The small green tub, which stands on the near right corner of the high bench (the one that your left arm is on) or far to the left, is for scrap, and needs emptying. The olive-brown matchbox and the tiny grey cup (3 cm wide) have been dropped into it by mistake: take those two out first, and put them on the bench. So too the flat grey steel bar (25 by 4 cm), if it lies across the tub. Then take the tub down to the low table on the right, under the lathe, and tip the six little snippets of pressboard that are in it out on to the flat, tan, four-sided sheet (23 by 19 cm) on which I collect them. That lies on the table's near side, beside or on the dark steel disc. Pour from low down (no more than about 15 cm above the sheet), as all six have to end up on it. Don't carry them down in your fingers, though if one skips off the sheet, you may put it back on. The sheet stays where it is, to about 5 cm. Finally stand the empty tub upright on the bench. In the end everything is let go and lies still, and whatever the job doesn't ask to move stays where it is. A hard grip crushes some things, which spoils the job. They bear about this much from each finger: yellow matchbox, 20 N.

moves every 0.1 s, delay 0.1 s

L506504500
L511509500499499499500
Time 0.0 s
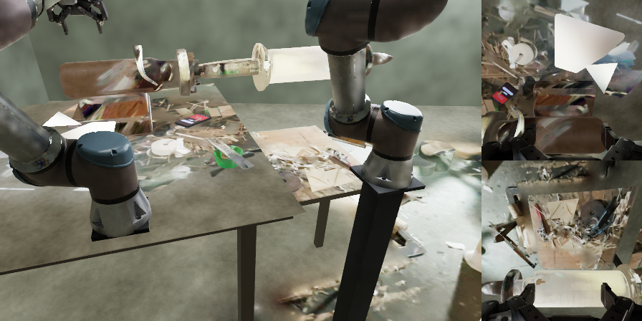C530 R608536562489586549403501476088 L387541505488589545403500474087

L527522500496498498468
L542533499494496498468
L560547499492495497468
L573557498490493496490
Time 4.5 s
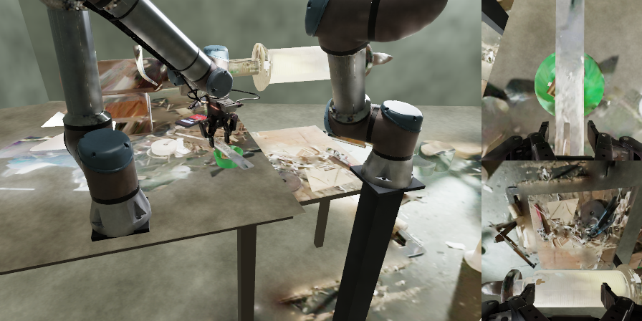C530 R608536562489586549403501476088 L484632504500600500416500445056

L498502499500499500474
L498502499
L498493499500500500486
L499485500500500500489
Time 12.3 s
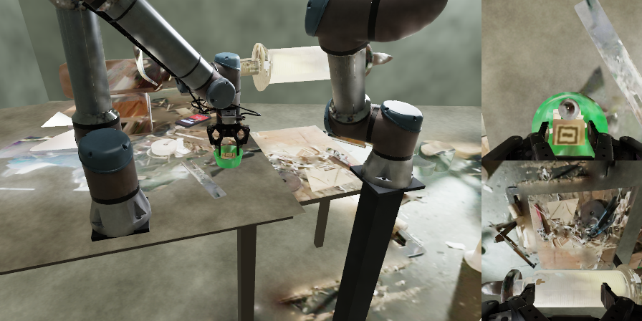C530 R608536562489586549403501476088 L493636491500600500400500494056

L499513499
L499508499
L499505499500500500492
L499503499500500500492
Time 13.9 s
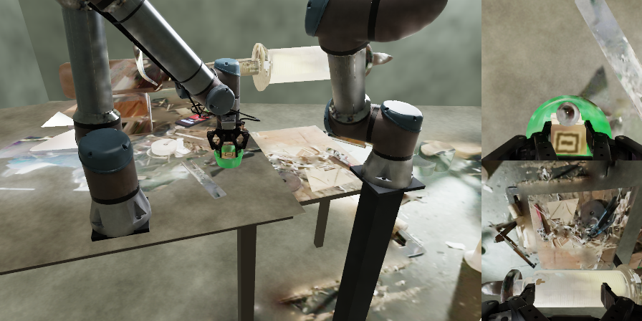C530 R608536562489586549403501476088 L493639491500600500400500494048

hold
L500500500500500500508
L500501500500500500508
L500502500500500500508
L500503500500500500508
L500504500
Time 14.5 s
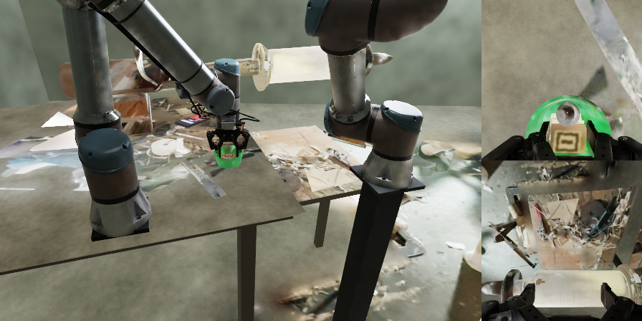C530 R608536562489586549403501476088 L493639491500600500400500494055

L500505500
L500504500
L499503500
L499502500500500500491
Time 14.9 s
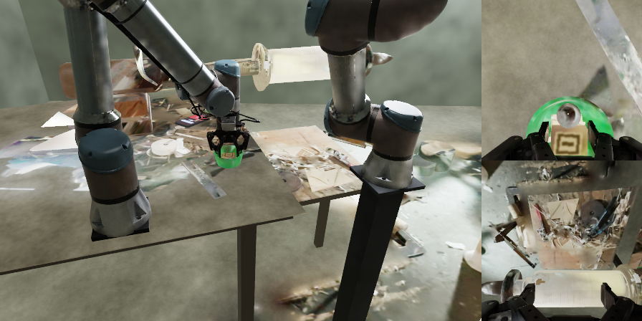C530 R608536562489586549403501476088 L493640491500600500400500494055

L499502500500500500491
L499502499500500500491
hold
hold
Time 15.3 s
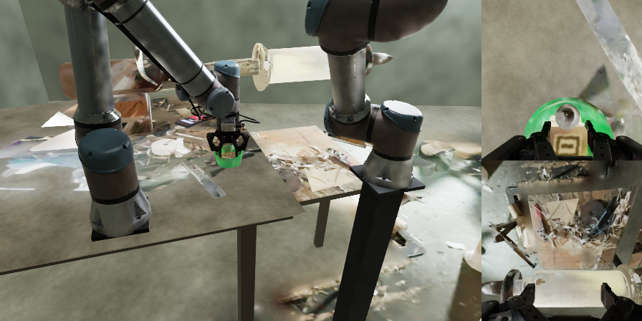C530 R608536562489586549403501476088 L493640491500600500400500494049

hold
L500497500
L500500500
hold
L500499500
hold
L501498500500500500507
L501497501500500500507
L501496501500500500507
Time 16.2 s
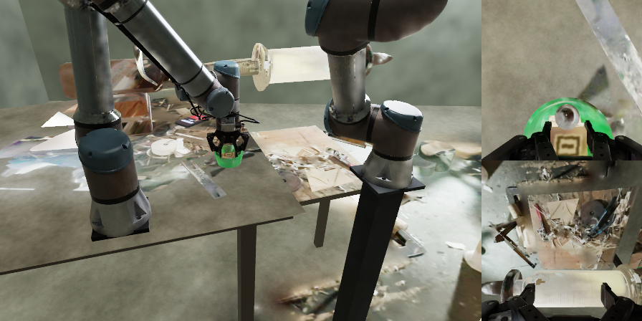C530 R608536562489586549403501476088 L493641491500600500400500494048

L502495501500500500507
L502495501
L502496501
L502497501500500499493
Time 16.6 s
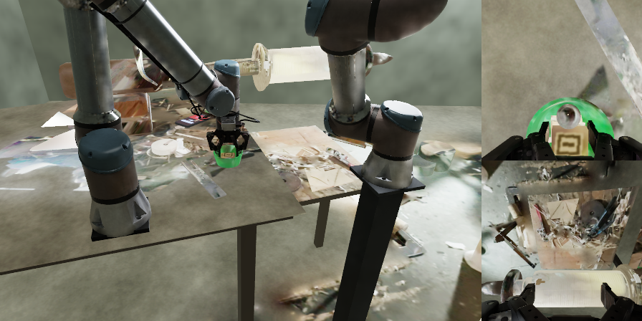C530 R608536562489586549403501476088 L493640491500600500400500494055

L501498501500500499493
L501498501500500499493
L501498500
L501499500
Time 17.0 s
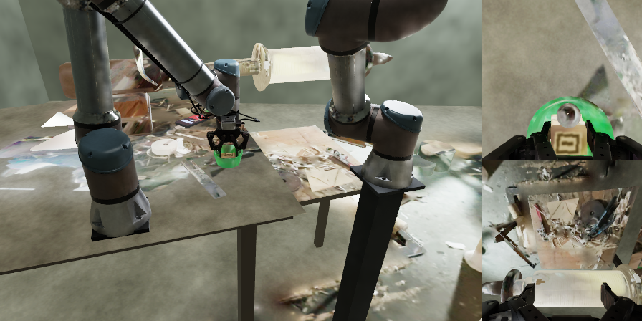C530 R608536562489586549403501476088 L493639491500600500400500494049

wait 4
L500497500
L500494500
L500485500
L500477500
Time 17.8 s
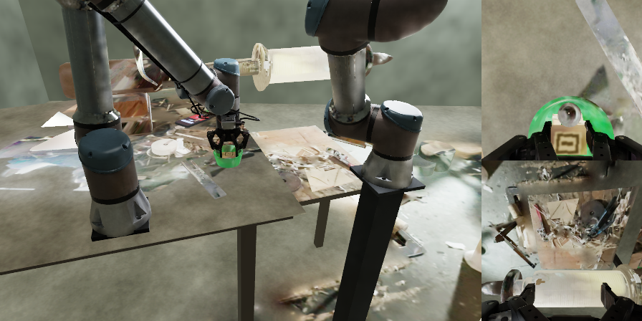C530 R608536562489586549403501476088 L493639491501600500400501494048

L500470500
L500465500
L500469500
L499474500
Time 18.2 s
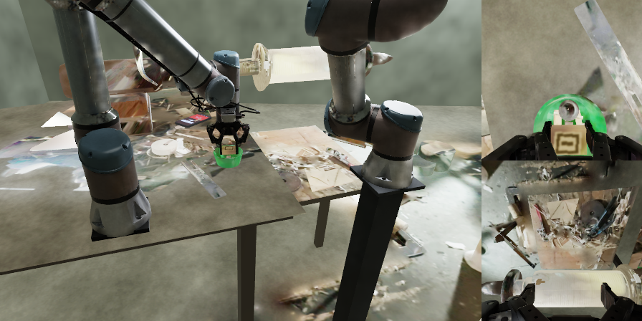C530 R608536562489586549403501476088 L493632491501600500400501494048

L499483500
L499489500
L500494500
L500497500
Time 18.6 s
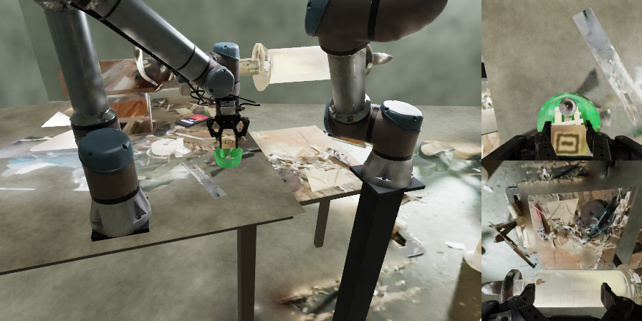C530 R608536562489586549403501476088 L493627491501600500400501494048

hold
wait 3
L502500496
L504500492
L511500481
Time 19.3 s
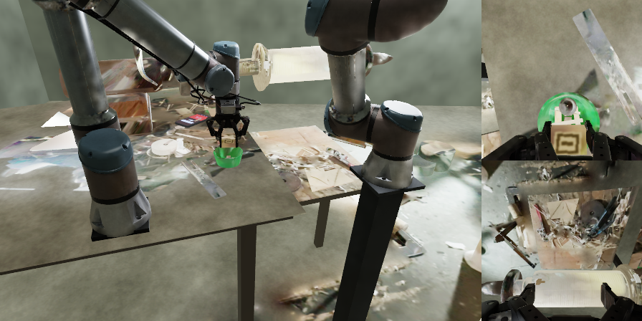C530 R608536562489586549403501476088 L493627491501600500400501494048

L516501471
L523501457
L529501446
L534501438
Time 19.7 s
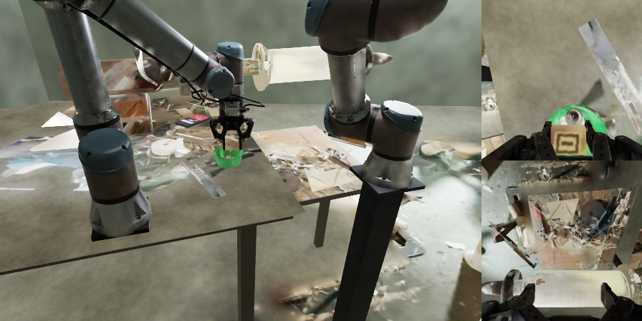C530 R608536562489586549403501476088 L497626485501600500400501494048

L536501433
L535506436
L532510440
L524522454
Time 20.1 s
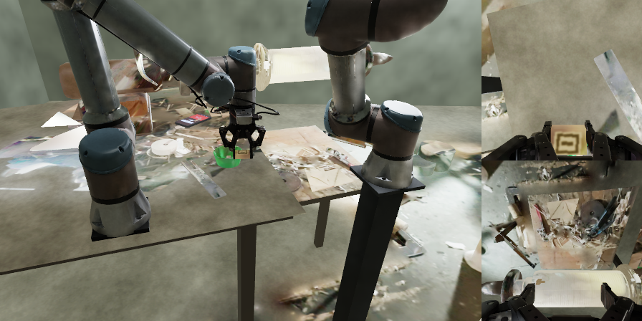C530 R608536562489586549403501476088 L506627470501600500400501494048

L517532467
L510537479
L505538488
L502532494
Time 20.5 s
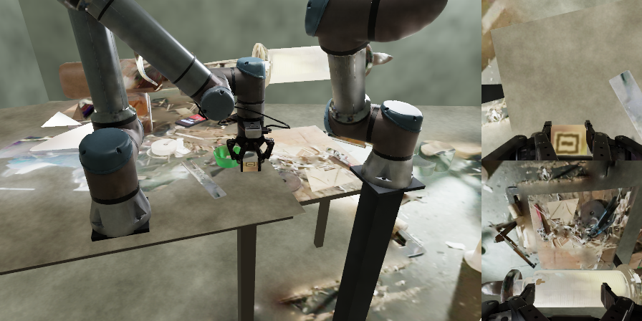C530 R608536562489586549403501476088 L511633461501600500400501494048

L500525497
L499516499500500501512
L499510499500500501512
L499506500500500501512
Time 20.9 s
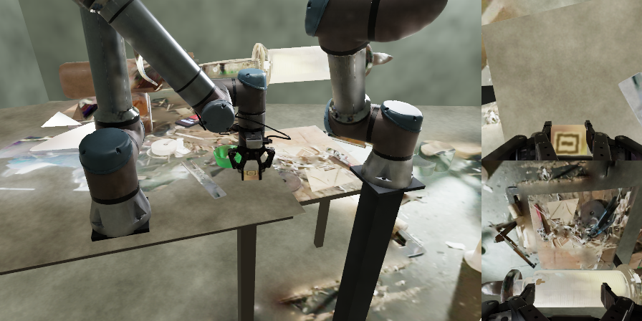C530 R608536562489586549403501476088 L512639460501600500400501494048

L499504500500500500512
L499503500
L499502500
hold
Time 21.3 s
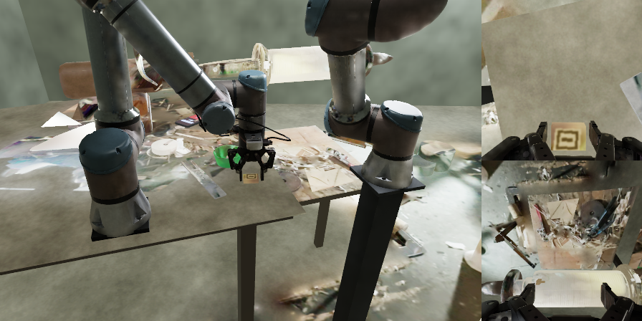C530 R608536562489586549403501476088 L512640460501600500400501494060

L499496500
L499490500
L500475500
L500461500
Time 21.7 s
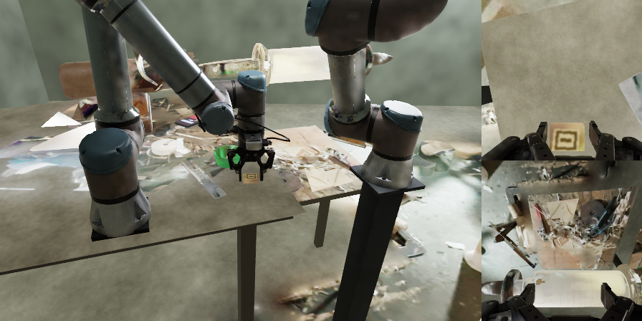C530 R608536562489586549403501476088 L511639460500600500400500494060

L496454507500500500480
L492451514500500500480
L482460529500499500480
L473470542
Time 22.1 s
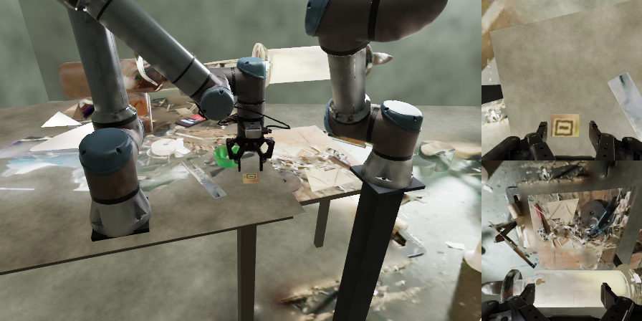C530 R608536562489586549403501476088 L510630461500600500400500494054

L465481554500499500492
L460489561
L461493560
L463496557500499500500
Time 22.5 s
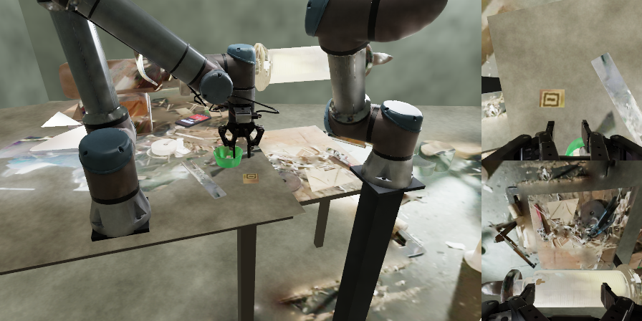C530 R608536562489586549403501476088 L503625473500600500400500493040

L470497546
L477498536
L485499523
L491499514
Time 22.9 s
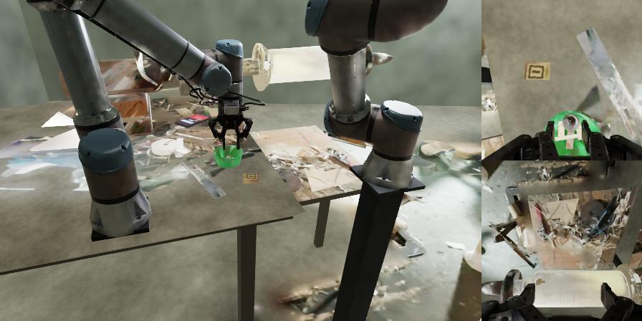C530 R608536562489586549403501476088 L495624484500600500400500493040

L496499508
L498499504
L500498502
L500498501
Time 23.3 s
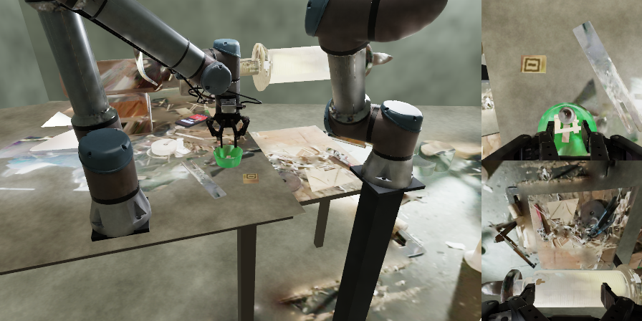C530 R608536562489586549403501476088 L493624487500600500400500493040

hold
hold
hold
hold
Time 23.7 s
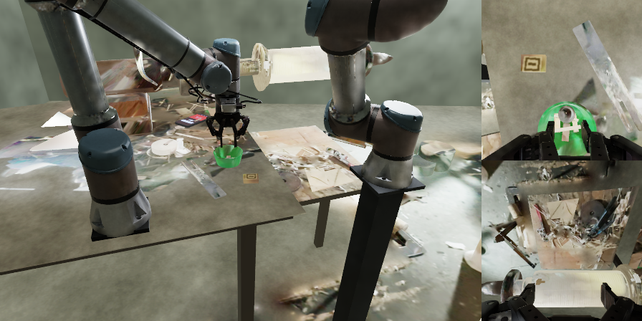C530 R608536562489586549403501476088 L493624487500600500400500493040

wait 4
L500508500
L500515500
L500524500
L499530500500499500500
L499531500
L499530500
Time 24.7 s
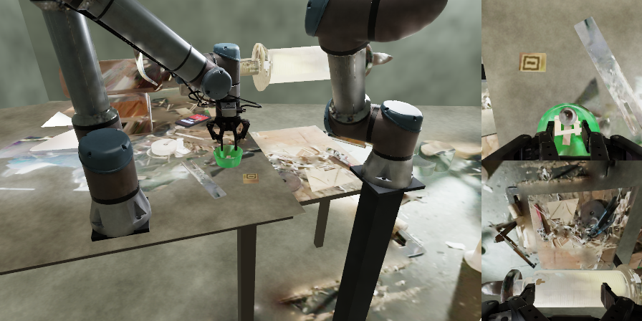C530 R608536562489586549403501476088 L493628487500600500400500492040

L499528500
L499526500
L499521500
L499517500
